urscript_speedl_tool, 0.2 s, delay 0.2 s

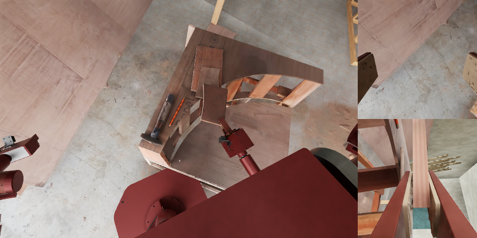R 237 641 261, -47 1 88, 1 -100 2, 9. L -559 722 180, -28 74 61, 90 -1 43, 74. Base. Head -25 68. Camera 693, 8 92 39, 100 -9 0

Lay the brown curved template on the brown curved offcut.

speedl(in_tool([-0.072, 0.002, 0.157, 0.00, 0.05, -0.04]), a=5) # right
rq_move(255) # right
speedl(in_tool([0.000, 0.000, 0.000, 0.00, 0.00, 0.00]), a=5) # left
rq_move(0) # left
set_base([0.000, 0.000, 0.00])
set_head([0.00, 0.00])
